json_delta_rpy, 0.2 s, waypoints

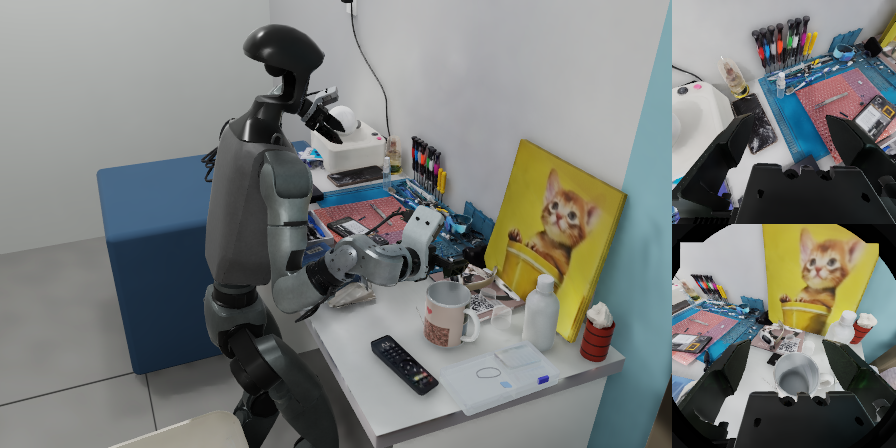R 243 -267 174, 87 41 -29, 41 -91 -5, 82. L 286 360 163, 71 -35 -61, -43 -90 1, 82. Camera -248 -1051 739, 30 82 -49, 94 -35 0

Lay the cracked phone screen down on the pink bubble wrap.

{"right": {"position": {"x": 3.2, "y": 8.0, "z": 0.8}, "rotation": {"roll": 1.0, "pitch": 0.2, "yaw": 1.2}}, "left": {"position": {"x": 0.2, "y": 3.4, "z": -7.6}, "rotation": {"roll": 0.2, "pitch": 0.4, "yaw": 1.2}}}
